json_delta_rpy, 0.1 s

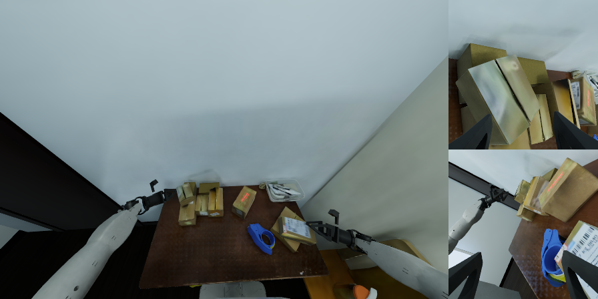R 361 -370 231, 39 92 -9, 41 -26 -88, 75. L 544 377 222, 66 -57 -49, -15 -74 66, 55. Base. Camera 156 61 932, 74 0 -67, 0 -100 0

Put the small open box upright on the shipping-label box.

{"right": {"position": {"x": 2.0, "y": 8.5, "z": -7.0}, "rotation": {"roll": -2.1, "pitch": -1.1, "yaw": 1.0}, "grip": 0.77}, "left": {"grip": 0.62}}
